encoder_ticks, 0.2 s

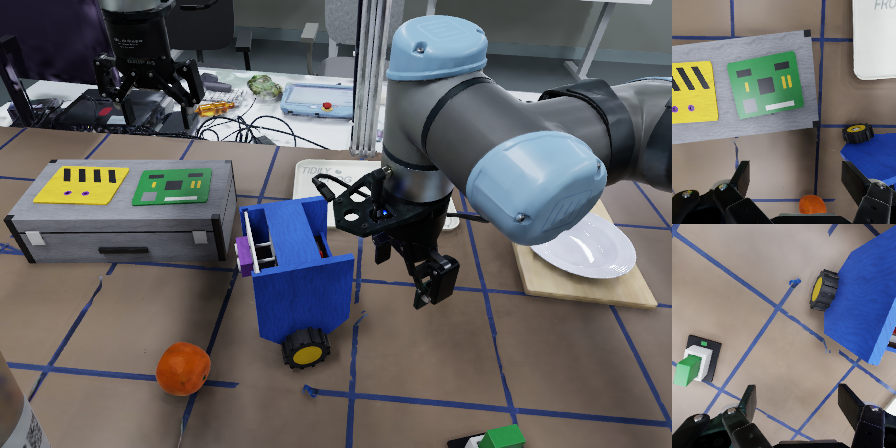R joints 119 -93 112 -114 -95 -97, 362 -50 216, 10 -5 -99, 81 59 6, 80. L joints -81 -99 -85 -85 90 10, 576 333 297, 0 0 -100, 1 -100 0, 88. Camera -30 24 642, 76 3 -65, 7 -100 4
3406,995,3319,747,963,939,80,1129,918,1079,1083,3074,2161,88

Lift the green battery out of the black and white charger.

3361,964,3386,768,970,1203,80,1129,918,1079,1083,3074,2161,88
